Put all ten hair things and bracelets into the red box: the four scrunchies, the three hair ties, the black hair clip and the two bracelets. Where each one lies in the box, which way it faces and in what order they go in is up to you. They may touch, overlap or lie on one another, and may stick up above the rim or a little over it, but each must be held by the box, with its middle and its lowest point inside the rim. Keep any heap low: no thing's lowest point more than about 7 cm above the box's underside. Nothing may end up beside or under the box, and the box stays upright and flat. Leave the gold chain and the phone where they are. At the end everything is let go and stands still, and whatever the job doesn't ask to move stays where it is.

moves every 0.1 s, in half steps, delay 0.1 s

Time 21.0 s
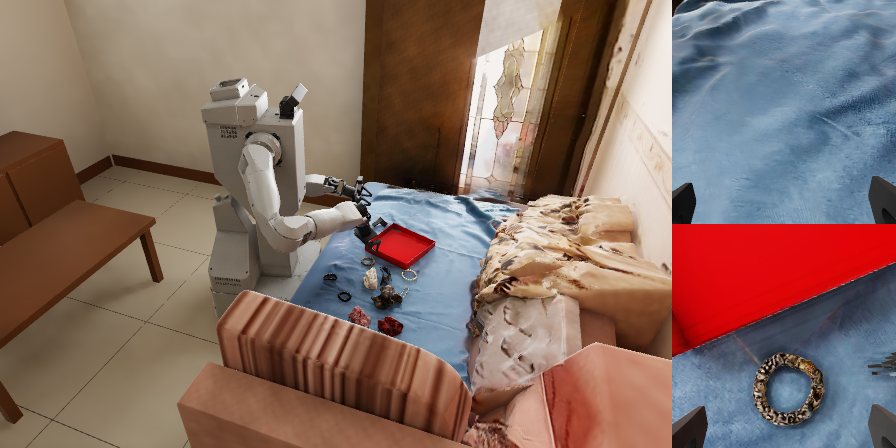C534 R541806650529595515545500411085e457729562 L550808757593534487485502401089e392800775 E500544

R469508482498506502500
R484516486
R489522495
R490526497
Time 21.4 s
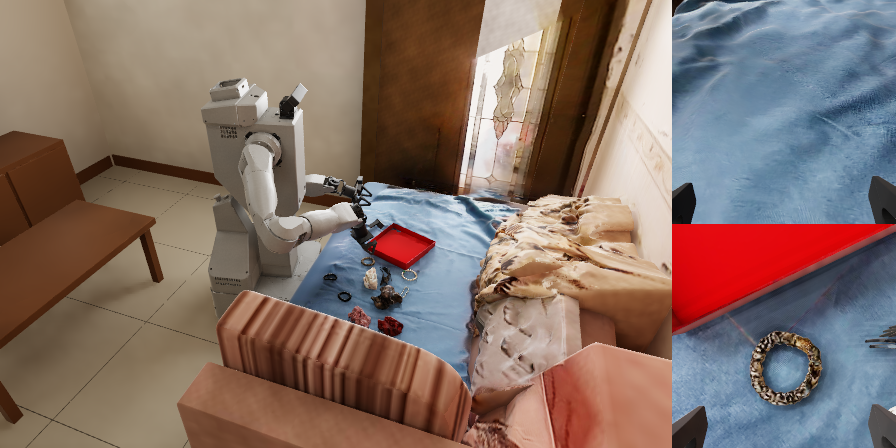C534 R538807647530595513542499409085e454729560 L550808757593534487485502401089e392800775 E500544

R490524497
R492520497
R493522495
R494522497
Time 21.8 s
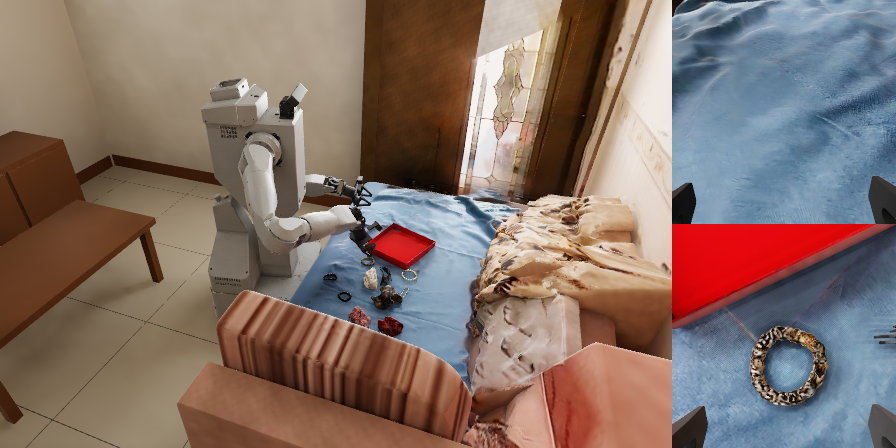C534 R537810647530595513542500409085e453730561 L550808757593534487485502401089e392800775 E500544

R494516497
R494508499
R496504501
R496506501
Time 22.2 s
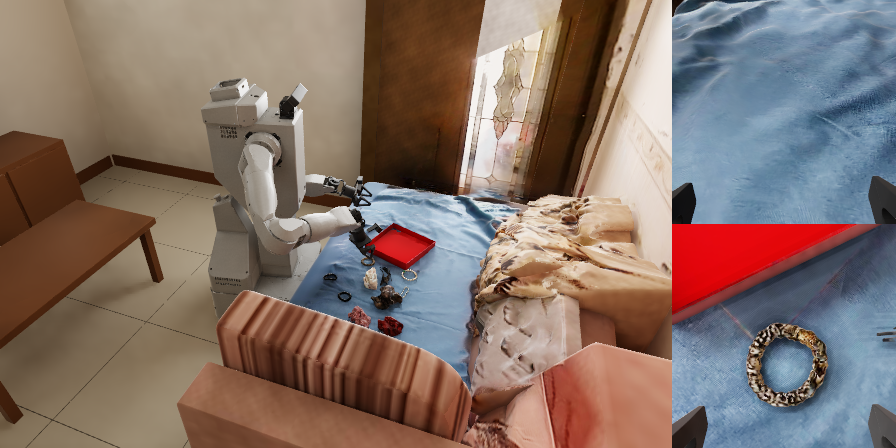C534 R537812647529595513542500409085e453731561 L550808757593534487485502401089e392800775 E500544

R496506499e494510501
R496504499
R492510499
R494508499
R494506499
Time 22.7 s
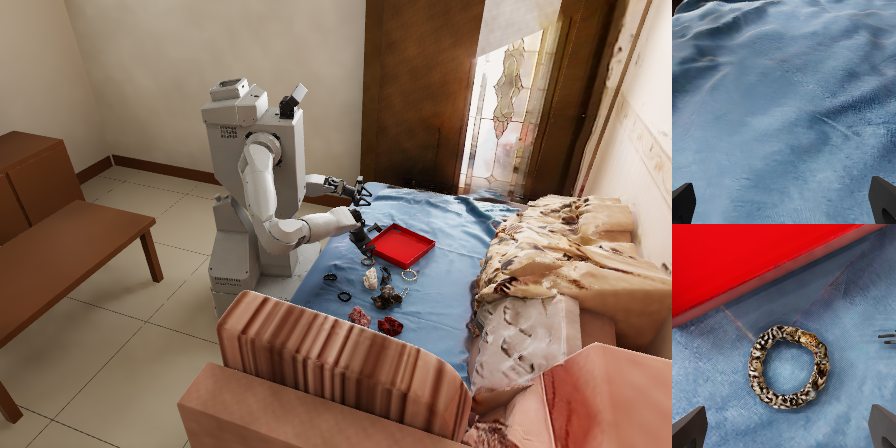C534 R537812647529595514542500409085e453732561 L550808757593534487485502401089e392800775 E500544

R495506497
R496506499
R494506499
R494506499
R498522498
R502538500
R502548502501498504500
R501550504
R503544504500496502500
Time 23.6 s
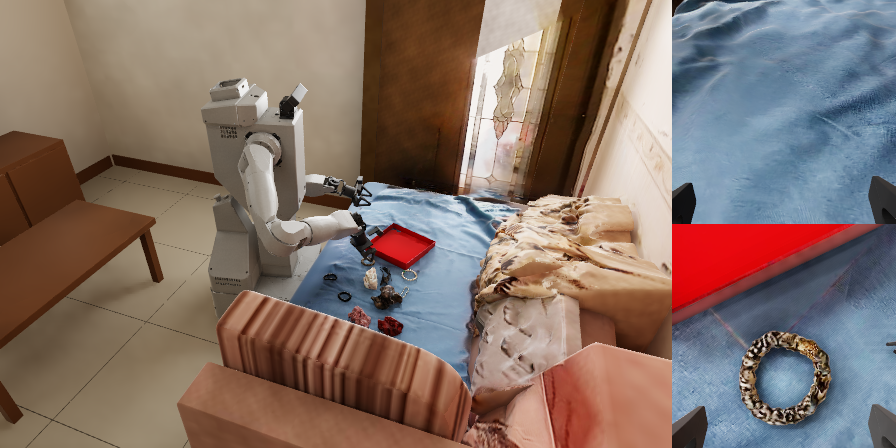C534 R538818647528595514543500410085e454734562 L550808757593534487485502401089e392800775 E500544

R502540502
R499532504
R498528502e499522508
R498520502e497520506
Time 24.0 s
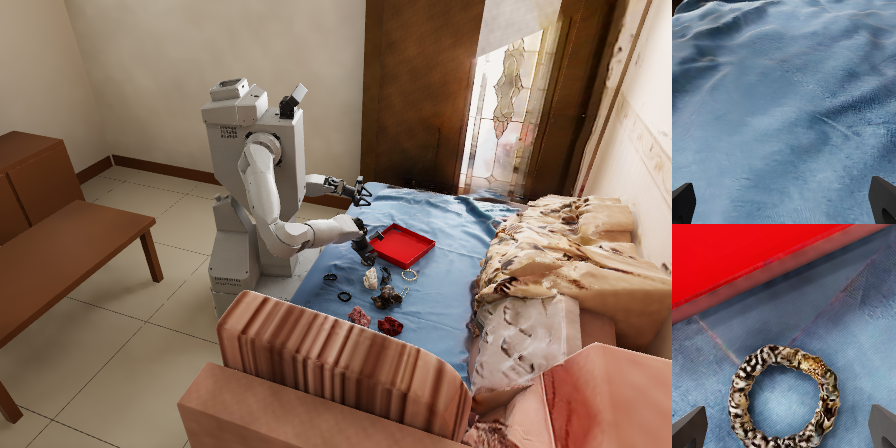C534 R540824647529595514544500410085e456736563 L550808757593534487485502401089e392800775 E500544

R492522501
R494518501501500504495
R498514500500500502495
R498516502500500502490
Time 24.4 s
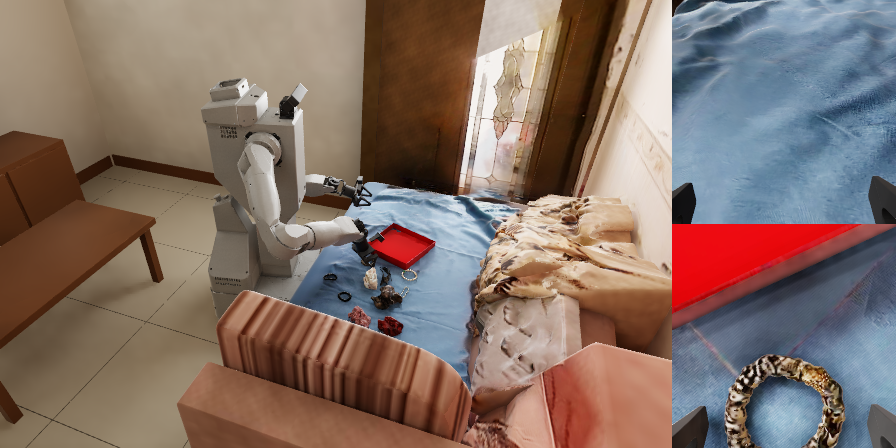C534 R541825647529595514544501410080e456738564 L550808757593534487485502401089e392800775 E500544

R496516503500500502490
R494512501498500502490
R496512499498500500490
R495512495498500500490
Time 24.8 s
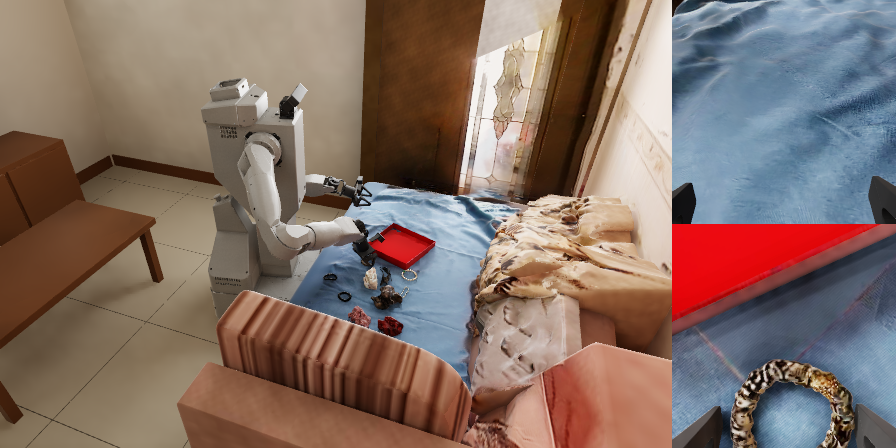C534 R540826649527595516544502410065e456739564 L550808757593534487485502401089e392800775 E500544

R497512492498500500490
R499510490496500501490
R499510490496502501490
R498498488496502501490
